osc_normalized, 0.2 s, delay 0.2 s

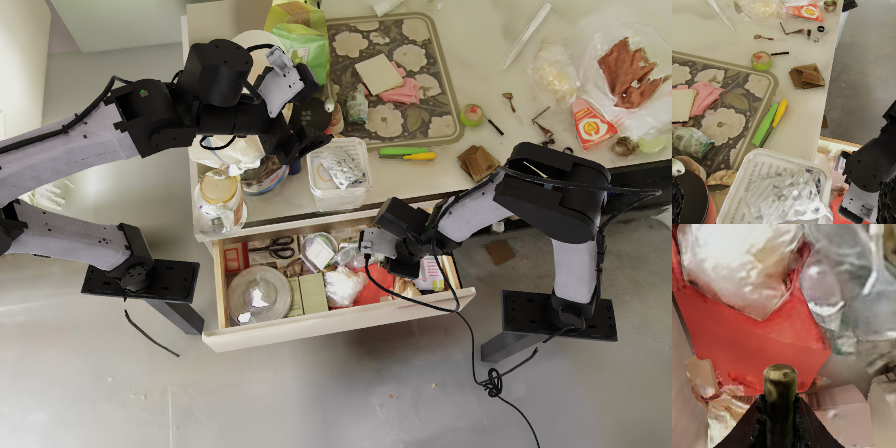R 108 -86 338, 0 29 -96, 100 -6 -2, 13. L 197 81 722, 42 -77 -49, -88 -47 -1, 89. Camera -261 19 1340, 41 2 -91, 9 -100 2

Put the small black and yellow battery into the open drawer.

[-0.006, -0.001, -0.007, 0.000, 0.000, 0.000, 0.86, 0.000, 0.000, 0.000, 0.000, 0.000, 0.000, -0.90]
